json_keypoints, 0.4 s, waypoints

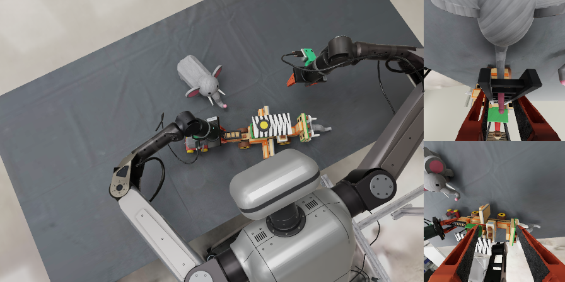R 366 -318 250, 12 22 -97, -40 -88 -25, 62. L 361 -33 100, -23 -47 -85, 91 -42 -2, 31. Camera 151 139 1281, 18 -10 -98, -49 -87 0
{"right": {"points": [351.2, -343.9, 365.9, 382.0, -281.9, 259.6, 349.0, -353.9, 239.5]}, "left": {"points": [389.1, 23.9, 202.5, 384.4, -43.3, 99.9, 337.6, -22.0, 101.0]}}

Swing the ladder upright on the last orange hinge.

{"right": {"points": [351.1, -343.9, 365.8, 382.1, -281.9, 259.7, 348.9, -354.1, 239.4]}, "left": {"points": [388.1, 24.4, 202.2, 380.3, -39.2, 98.3, 339.6, -20.8, 99.7]}}
